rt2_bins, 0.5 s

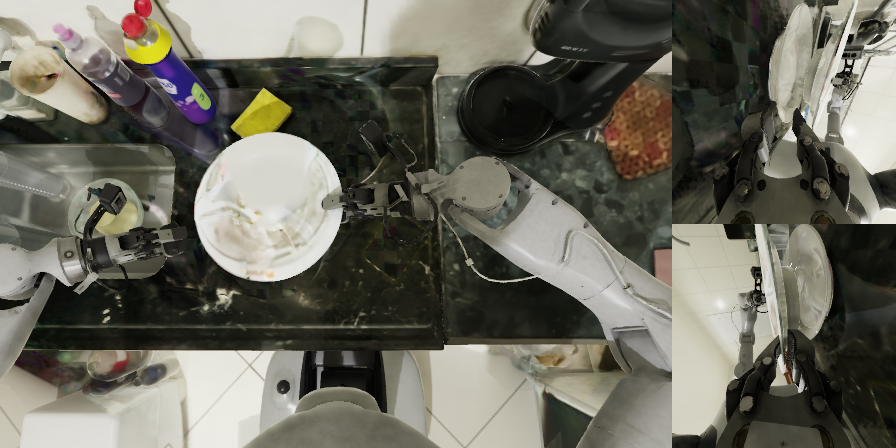R 427 31 273, -1 95 -31, 0 -31 -95, 7. L 379 308 226, 31 -85 -43, 15 -40 90, 20. Camera 294 0 857, 17 3 -99, 1 -100 -3

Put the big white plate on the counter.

0 127 122 134 128 128 128 255 128 128 127 138 132 128 206
